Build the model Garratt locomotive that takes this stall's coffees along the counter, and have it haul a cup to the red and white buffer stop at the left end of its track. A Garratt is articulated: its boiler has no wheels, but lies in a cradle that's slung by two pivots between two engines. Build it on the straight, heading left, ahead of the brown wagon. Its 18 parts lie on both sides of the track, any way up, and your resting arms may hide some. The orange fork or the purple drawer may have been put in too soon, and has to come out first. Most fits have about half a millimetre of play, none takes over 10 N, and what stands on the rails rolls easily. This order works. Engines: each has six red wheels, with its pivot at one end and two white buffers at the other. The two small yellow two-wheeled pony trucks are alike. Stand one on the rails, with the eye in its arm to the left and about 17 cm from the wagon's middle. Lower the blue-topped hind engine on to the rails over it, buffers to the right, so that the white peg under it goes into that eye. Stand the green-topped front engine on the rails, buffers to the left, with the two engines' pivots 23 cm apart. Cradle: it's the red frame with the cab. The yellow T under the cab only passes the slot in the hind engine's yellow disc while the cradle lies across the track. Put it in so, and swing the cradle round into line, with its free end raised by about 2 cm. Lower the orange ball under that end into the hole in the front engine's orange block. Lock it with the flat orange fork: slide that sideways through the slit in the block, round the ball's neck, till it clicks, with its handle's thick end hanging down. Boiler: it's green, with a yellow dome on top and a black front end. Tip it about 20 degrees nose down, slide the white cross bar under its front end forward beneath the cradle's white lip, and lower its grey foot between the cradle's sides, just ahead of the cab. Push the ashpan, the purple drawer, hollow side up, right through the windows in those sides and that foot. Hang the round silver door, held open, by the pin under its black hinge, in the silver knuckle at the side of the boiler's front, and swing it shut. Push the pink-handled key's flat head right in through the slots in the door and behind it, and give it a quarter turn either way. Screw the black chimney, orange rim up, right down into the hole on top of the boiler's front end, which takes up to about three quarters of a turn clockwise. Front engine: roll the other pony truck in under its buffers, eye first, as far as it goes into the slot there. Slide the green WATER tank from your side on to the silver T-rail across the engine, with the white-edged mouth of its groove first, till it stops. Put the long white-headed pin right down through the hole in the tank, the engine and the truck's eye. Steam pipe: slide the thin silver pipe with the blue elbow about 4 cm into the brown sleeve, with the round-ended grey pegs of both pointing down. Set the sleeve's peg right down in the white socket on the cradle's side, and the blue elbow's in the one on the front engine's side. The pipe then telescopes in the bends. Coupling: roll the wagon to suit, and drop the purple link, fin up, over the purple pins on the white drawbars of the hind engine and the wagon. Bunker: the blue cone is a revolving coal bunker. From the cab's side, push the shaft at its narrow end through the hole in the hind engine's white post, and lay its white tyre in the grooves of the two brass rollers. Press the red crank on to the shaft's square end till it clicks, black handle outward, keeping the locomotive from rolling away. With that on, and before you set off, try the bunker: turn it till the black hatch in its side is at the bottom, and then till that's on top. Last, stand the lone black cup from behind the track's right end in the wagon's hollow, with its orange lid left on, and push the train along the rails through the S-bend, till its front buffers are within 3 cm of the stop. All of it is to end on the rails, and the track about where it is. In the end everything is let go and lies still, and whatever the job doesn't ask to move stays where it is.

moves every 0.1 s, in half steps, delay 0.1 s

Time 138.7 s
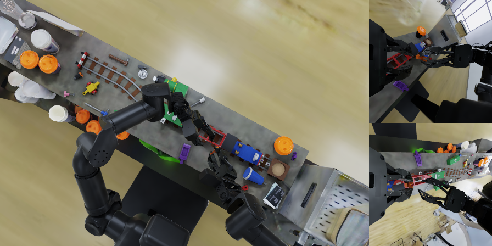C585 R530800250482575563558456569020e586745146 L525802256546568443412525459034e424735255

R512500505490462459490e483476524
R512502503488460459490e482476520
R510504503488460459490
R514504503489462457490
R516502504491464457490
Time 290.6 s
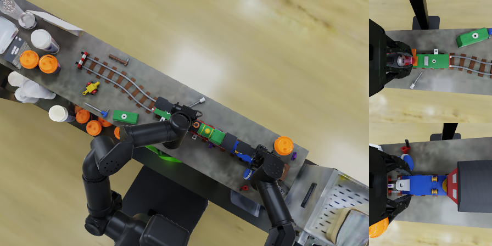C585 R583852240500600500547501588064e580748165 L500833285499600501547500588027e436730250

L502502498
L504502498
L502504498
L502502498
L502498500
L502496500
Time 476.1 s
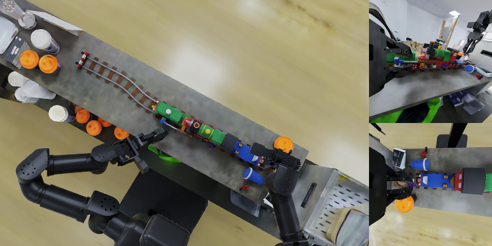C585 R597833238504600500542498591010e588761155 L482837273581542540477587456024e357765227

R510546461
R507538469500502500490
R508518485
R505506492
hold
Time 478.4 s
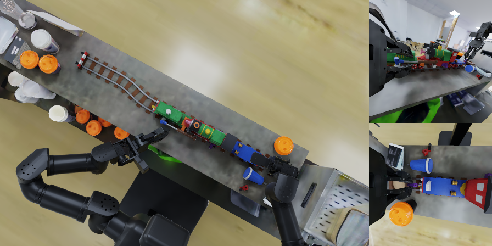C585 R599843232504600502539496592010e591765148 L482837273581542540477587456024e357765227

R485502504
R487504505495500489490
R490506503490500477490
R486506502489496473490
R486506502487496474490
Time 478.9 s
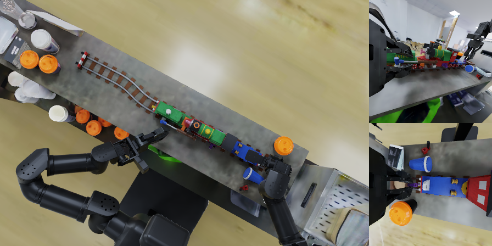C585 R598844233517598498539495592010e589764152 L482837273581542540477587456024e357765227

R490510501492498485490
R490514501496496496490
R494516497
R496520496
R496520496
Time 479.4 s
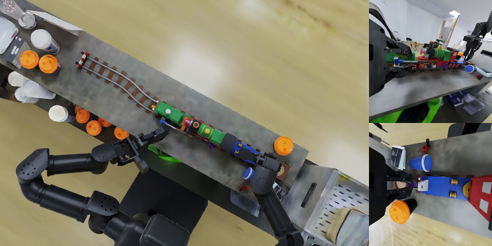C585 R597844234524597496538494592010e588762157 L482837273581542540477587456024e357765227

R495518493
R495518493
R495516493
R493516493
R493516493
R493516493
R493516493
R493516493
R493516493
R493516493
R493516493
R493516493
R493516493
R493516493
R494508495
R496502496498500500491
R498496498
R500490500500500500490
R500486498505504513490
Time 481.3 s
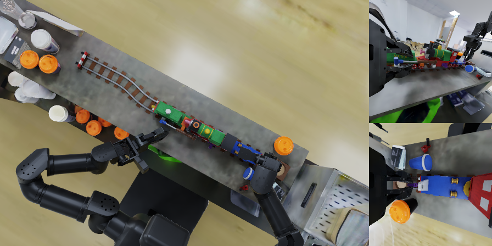C585 R597844234524597496538494592010e588763156 L482837273581542540477587456024e357765227

R499484494508510523490
R507482491509514527490
R505486490509512527490
R505492494504508517490
R502498496501504506490
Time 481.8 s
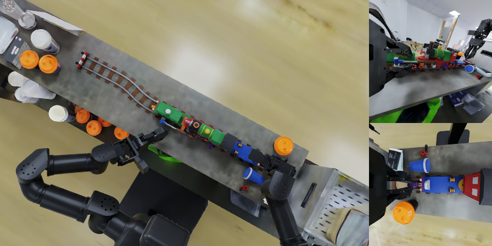C585 R598840233505600501547496588010e590763150 L482837273581542540477587456024e357765227

R494502497
R496502500
R496502500
R496502500
R496502500
R496502500
R496500500
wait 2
R496504502495498489490
R492506503492498481490
R485508504490496481490
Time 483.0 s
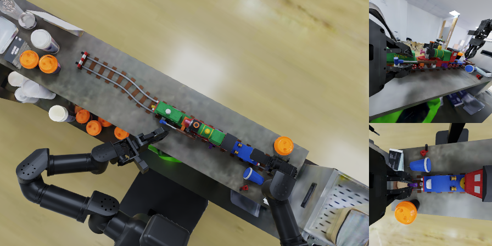C585 R598840233509600499547496588010e590763151 L482837273581542540477587456024e357765227

R490508503490496481490
R492508503490496479490
R490508503490494483490
R492504501495496491490
hold
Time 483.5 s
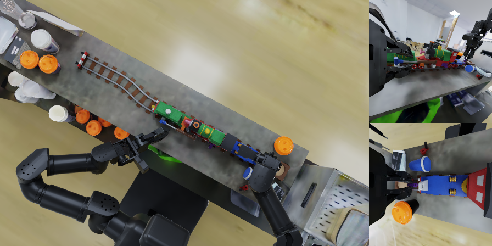C585 R596842233524597492544496590010e587761159 L482837273581542540477587456024e357765227

hold
hold
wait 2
R502502502502484502490
R504502504502468504490
R506500499502480504490
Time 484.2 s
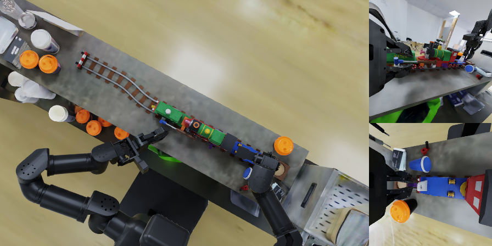C585 R595842234524597495536496593010e587761158 L482837273581542540477587456024e357765227

R506498497
hold
hold
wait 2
R498502502498502498490
R496504504494504495490
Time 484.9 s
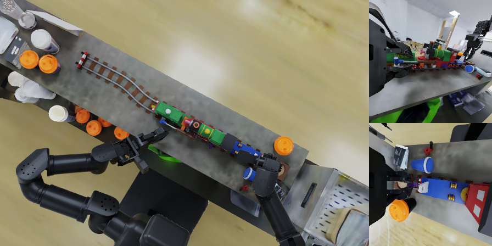C585 R596842234524597496532496595010e588761155 L482837273581542540477587456024e357765227

R496510502494502495490
R498514502
R500516498
R500516498
R500518498
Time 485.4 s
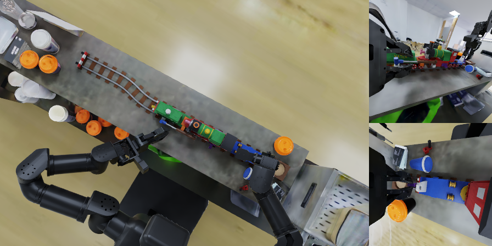C585 R596844234526596494533497594010e587762158 L482837273581542540477587456024e357765227

R500520498
R498514498
R498508498
hold
hold
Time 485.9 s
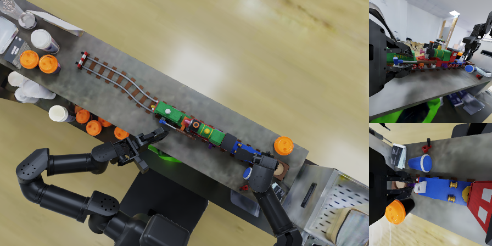C585 R596846234526596494533497594010e587763158 L482837273581542540477587456024e357765227

hold
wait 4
R500500500500500500514
hold
R500500500500500500515
R500500500500500500508
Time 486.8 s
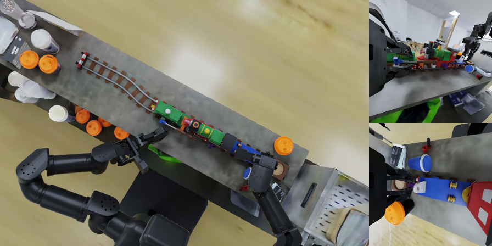C585 R596847234526596494533497595021e587763158 L482837273581542540477587456024e357765227

hold
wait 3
R498492502
R496484502
R492470503
R487462505
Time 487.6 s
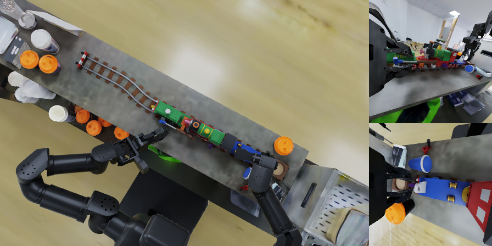C585 R595845234526596493533498594024e587762158 L482837273581542540477587456024e357765227

R489464505
R491472505
R496484502
R498492502
R498496500
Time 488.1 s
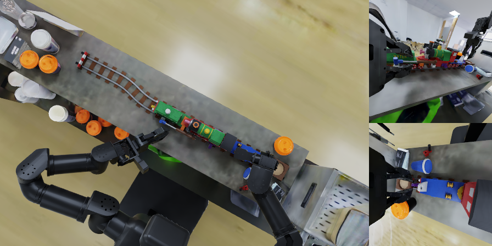C585 R594839235526596494533497595024e587759158 L482837273581542540477587456024e357765227

hold
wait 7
R500486500498492498500
R500472500498482498500
R502462500498472496500
R504458498496466496500
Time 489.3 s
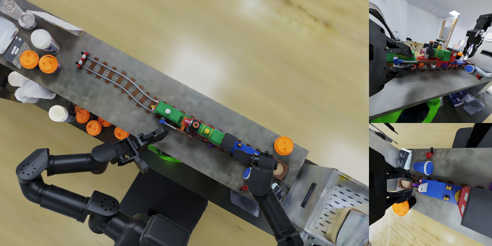C585 R593835235527596495524498597024e587757156 L482837273581542540477587456024e357765227

R503464494494462495500
R503472492496462496500
R499484490496462496500
R497488490496462496500e503480472
R497492490494462495507e501480474
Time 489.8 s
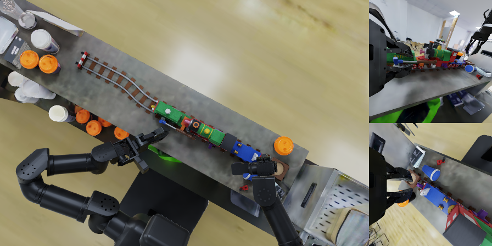C585 R592829233531595502485502599024e588753148 L482837273581542540477587456024e357765227

R497492488494464495507
R497496490496464496508
R497500488496464496505
R497500488496464496506
R495502487496464498500
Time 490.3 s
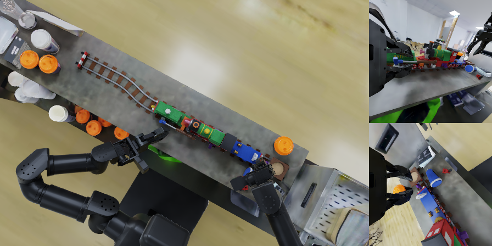C585 R590827230533594509454508588033e589751143 L482837273581542540477587456024e357765227

R495502489496462498505
R495500487496462496500
R495500487494462495505
R493500487494460495500
R495500487494458495506
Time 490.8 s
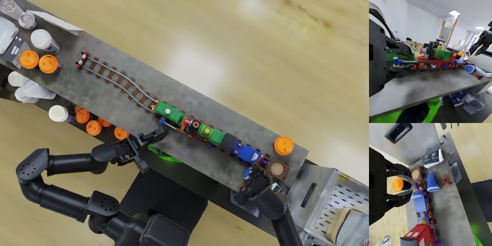C585 R587827227531594516425513565039e590751139 L482837273581542540477587456024e357765227

R496500485494456495505
R493500487494452495507
R491498487494450495505
R492498485494446495507
R492498485494444495506
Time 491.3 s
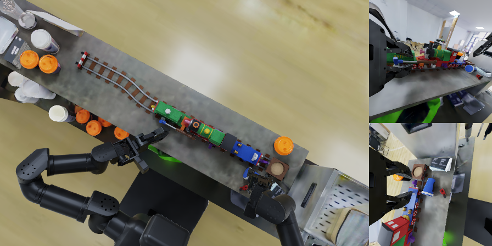C585 R585828224526594523406519530046e590751137 L482837273581542540477587456024e357765227

R490498485494444495508
R488500485492446495506
R486504484492444495508
R486508484492444495506
R486518484492444495507
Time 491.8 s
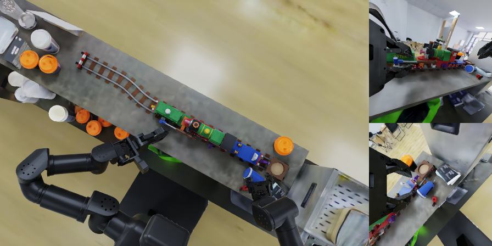C585 R583828220517594529405524479056e590752135 L482837273581542540477587456024e357765227

R483528486492442495505
R484546484492442497500e503508454
R486558484490438495500e500500446
R492564479489442493500
R494566479490452495500
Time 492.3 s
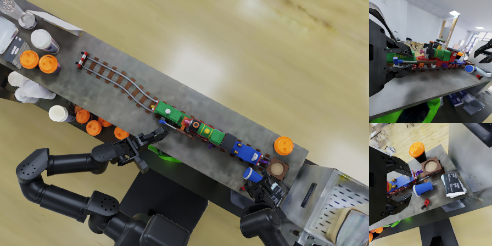C585 R580836220507595531427526437061e592757128 L482837273581542540477587456024e357765227

R498558482492468497500
R501546488494478499500
R501536492496482500500
R503530492496486500500
R503518494496494500500
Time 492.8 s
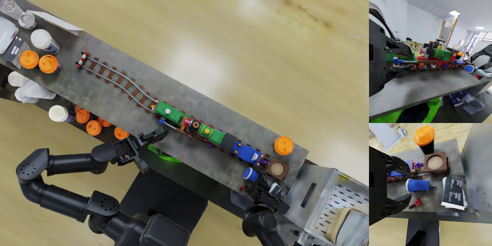C585 R579847218501596528448525418061e592760123 L482837273581542540477587456024e357765227

R503510494
R500504498
R500504498
R500504498
hold
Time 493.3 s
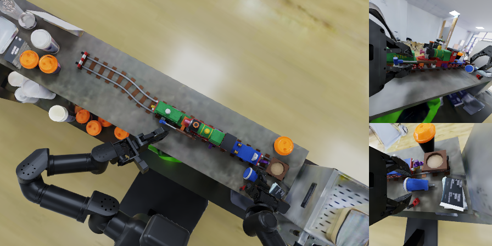C585 R580848217501596527448524418061e592760124 L482837273581542540477587456024e357765227

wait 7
R504504502489500507500
R506508505478498514500
R507516509483498510500
R503522508489500505500
R496524502491500505500
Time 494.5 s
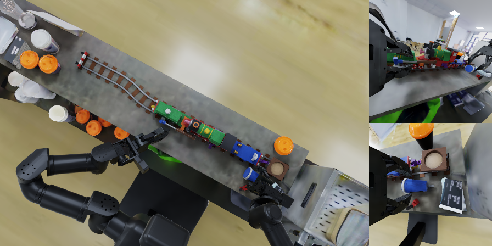C585 R581850218495598517448512416061e592759130 L482837273581542540477587456024e357765227

R496512502
R496510500
R496512500
R496514500
R496514500
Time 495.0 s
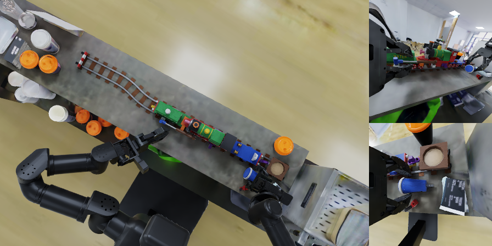C585 R581854219494599515448509415061e592759133 L482837273581542540477587456024e357765227

R496514502
R498510502
R498504500500500500460
R498500500500500500460
R496500500500500502460
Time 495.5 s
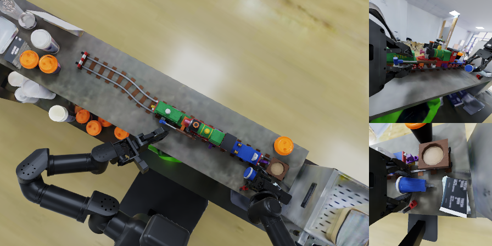C585 R581856219494599515448509415055e592760134 L482837273581542540477587456024e357765227

R496500500500500502460
R498500500500500502460
R498500498500500500460
hold
hold
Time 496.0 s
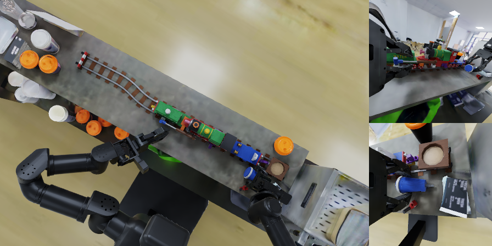C585 R581856219494599515447509415054e592760134 L482837273581542540477587456024e357765227

hold
hold
R498486500
R498474500
R500458502500498500490
R502450504
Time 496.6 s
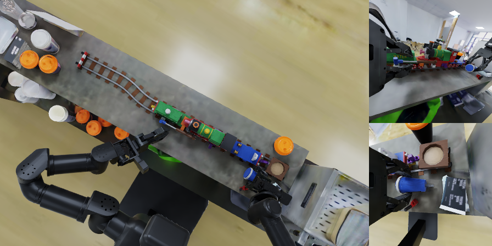C585 R580853218493599513448508415054e592758133 L482837273581542540477587456024e357765227

R503434510500498496490
R501420510498498496490
R491410531496496496490
R483408546497496494490
R468430569497496494490
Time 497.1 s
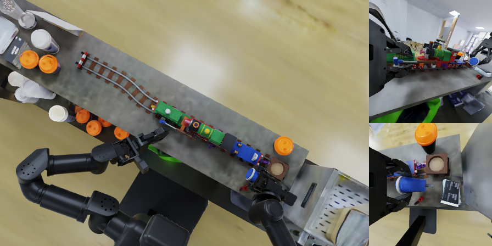C585 R579837220495599509449505414054e590752136 L482837273581542540477587456024e357765227

R459454580496496496490
R457480580494494495490e461462598
R458494574494496495490e458470592
R465496569494496495490
R465498565496496498490
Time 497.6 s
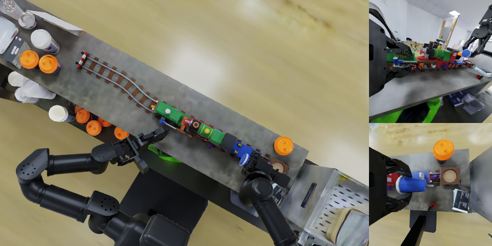C585 R570830237498600505451503413054e582743156 L482837273581542540477587456024e357765227

R468510555496496498490
R471518547
R474524539496498498490
R476524536496498498490
R484514522
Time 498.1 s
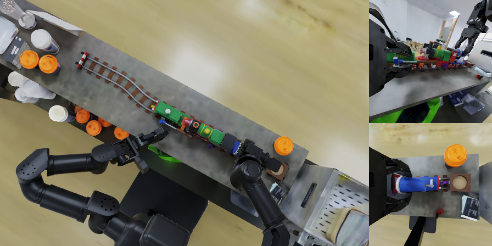C585 R564833249500600501453501412054e575745170 L482837273581542540477587456024e357765227

R491504509
R498498504
R498496504
R498496504
R498498504
R498498504
R498496504
R498496504
R498496504
R498496504
R498496504
R498498504
hold
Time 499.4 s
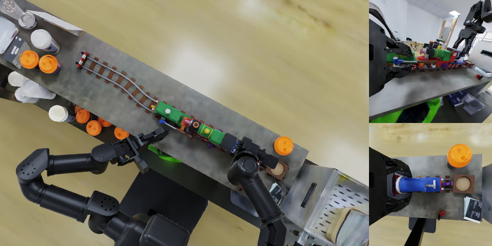C585 R563835250501600501453501412054e574746173 L482837273581542540477587456024e357765227

hold
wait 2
R502498502500494500490
R502496502502490498490
hold
R502500498
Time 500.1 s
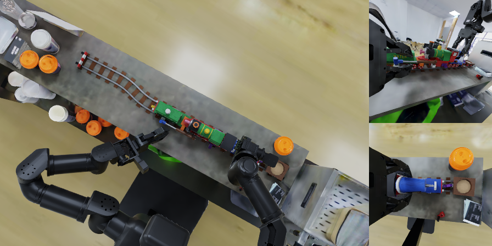C585 R562834251501600502457502410054e574746173 L482837273581542540477587456024e357765227

R504502498
R504502498
R502502498
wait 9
R498508502502502504490
R494518503505502509490
R492522503505500511490
R492522501503500510490
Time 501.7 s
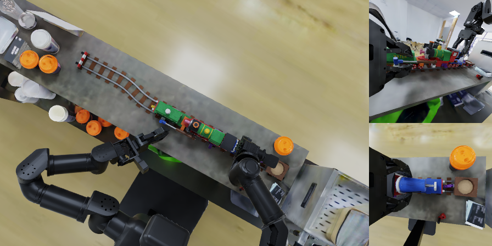C585 R562836252499600504456503410054e575747172 L482837273581542540477587456024e357765227

R502514498501500506490
R511506493
R517500492
R517500490
R511500495
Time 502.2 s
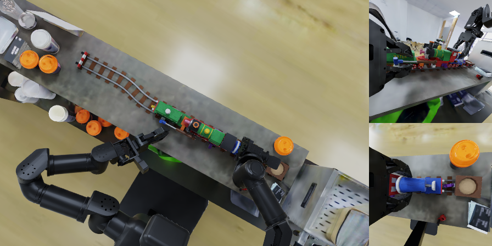C585 R564839250495600505456502410054e578749170 L482837273581542540477587456024e357765227

R509500495
R509500495
R511500495
R511500495
R511500493
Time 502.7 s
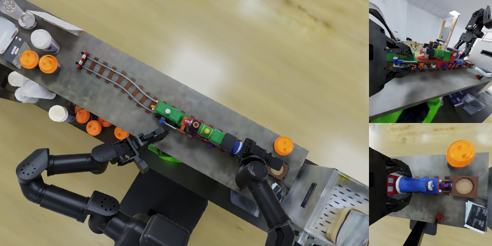C585 R566839249495600505456502410054e579749168 L482837273581542540477587456024e357765227

R511500493
R506500497
hold
hold
hold
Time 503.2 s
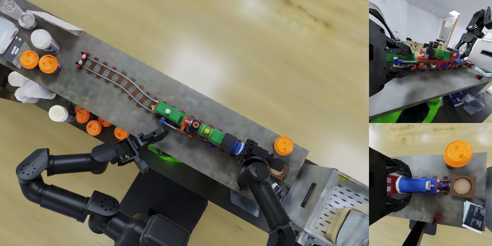C585 R568839248495600505456502410054e579749167 L482837273581542540477587456024e357765227

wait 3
R500502500
R500506500497500494490
R502512500494500485490
R498510502493498487490
R496506502497498494490
hold
hold
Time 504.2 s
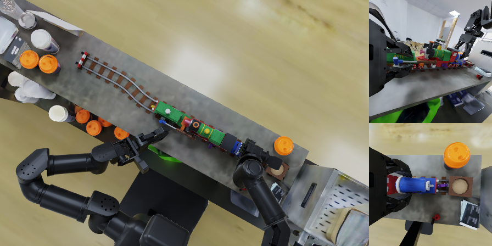C585 R568840248502600501456502410054e577748170 L482837273581542540477587456024e357765227

hold
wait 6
R500500500500500500514
hold
R500500500500500500516
R498500500500500502509
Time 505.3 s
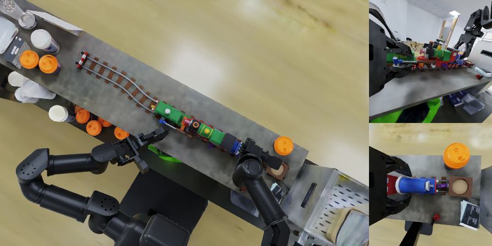C585 R568840248502600502457502410063e577748171 L482837273581542540477587456024e357765227

R498500500500500502505
hold
hold
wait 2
R500490500
R500482500
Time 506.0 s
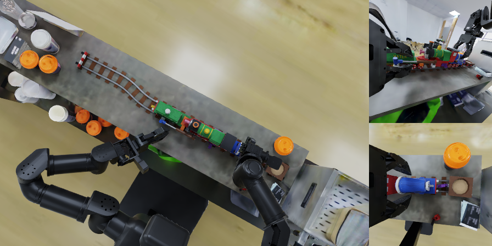C585 R568840248502600501457502410070e577748170 L482837273581542540477587456024e357765227

R500468502
R500460502
R500464502
R500472502
R500484500
